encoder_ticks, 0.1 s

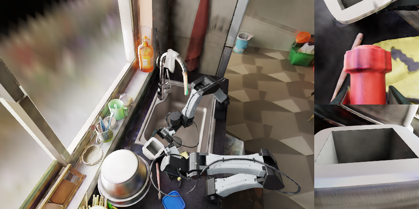R joints 49 129 56 64 -14 -21, 335 138 69, 45 88 -16, 86 -39 32, 89. L joints 9 57 43 -52 25 49, 227 262 131, 42 -36 -83, -71 -70 -5, 35. Camera 184 642 982, 19 -65 -74, -96 -28 0
2600,3517,2690,2771,1889,1805,89,2145,2699,2533,1456,2330,2607,35

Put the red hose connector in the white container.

2618,3492,2675,2754,1953,1678,49,2066,2716,2585,1474,2273,2417,0
